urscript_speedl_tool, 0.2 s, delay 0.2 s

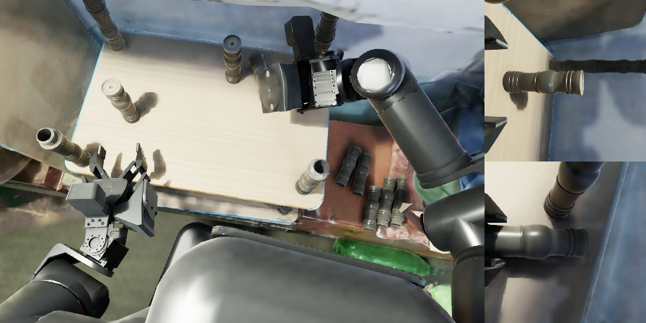R 67 691 387, -40 85 35, 90 30 31, 37. L -261 658 234, -5 17 98, 100 0 6, 72. Camera 1038, 0 95 30, 100 0 0

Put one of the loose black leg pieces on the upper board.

speedl(in_tool([0.000, 0.002, -0.007, 0.00, 0.00, 0.00]), a=5) # right
rq_move(205) # right
speedl(in_tool([0.000, 0.000, 0.000, 0.00, 0.00, 0.00]), a=5) # left
rq_move(80) # left
